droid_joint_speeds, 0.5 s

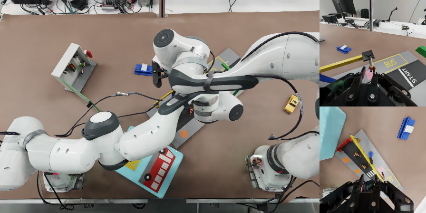R joints 30 15 30 -108 -17 109 -27, 326 -75 230, 2 -25 -97, 100 8 0, 36. L joints -96 76 50 -47 0 111 -95, 385 -184 142, 72 23 -65, 30 -95 0, 25. Camera -80 21 1045, 34 1 -94, 0 -100 -1

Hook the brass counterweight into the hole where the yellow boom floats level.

[0.00, 0.00, 0.00, 0.00, 0.00, 0.00, 0.00, 0.57, -0.02, 0.01, 0.00, 0.05, 0.00, -0.06, -0.02, 0.71]
